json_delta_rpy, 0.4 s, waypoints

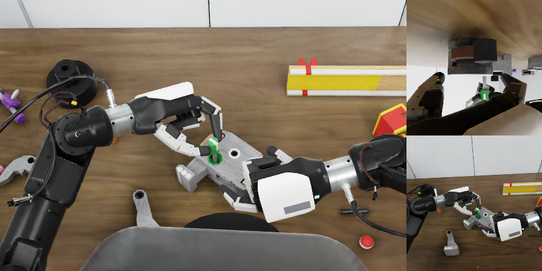R 415 -33 57, 67 55 -50, -64 77 0, 93, tips -5 81 187, -4 193 181, -14 122 115, -33 124 111, -52 127 109. L 449 26 96, -51 -71 -49, 78 -62 9, 16, tips 9 126 177, 7 160 174, 17 123 114, 36 124 110, 55 127 108. Camera -5 -6 864, 52 5 -85, 0 -100 -6

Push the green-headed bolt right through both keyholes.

{"right": {"position": {"x": 0.1, "y": 0.0, "z": 0.1}, "grip": 0.92, "index": {"index_x": 0.0, "index_y": -0.4, "index_z": 0.1}}, "left": {"position": {"x": -0.2, "y": -0.8, "z": -6.1}, "rotation": {"roll": 0.1, "pitch": 0.7, "yaw": 0.1}, "grip": 0.00, "thumb": {"thumb_x": 0.0, "thumb_y": -0.5, "thumb_z": 0.2}, "ring": {"ring_x": 0.0, "ring_y": 0.0, "ring_z": -0.1}}}
